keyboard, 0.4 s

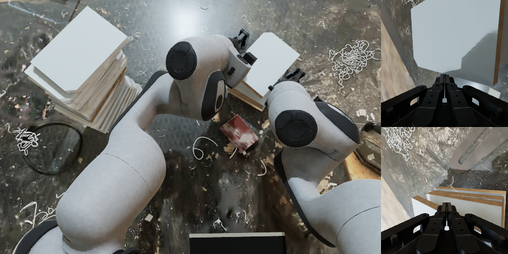R 258 724 293, 23 78 58, -56 59 -58, 1. L 144 719 392, 50 73 47, -50 69 -52, 1. Camera 831, 0 97 22, 100 0 0

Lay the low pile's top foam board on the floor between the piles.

R> a5 w2 q2 x1 L> a8 s1 q2 x1
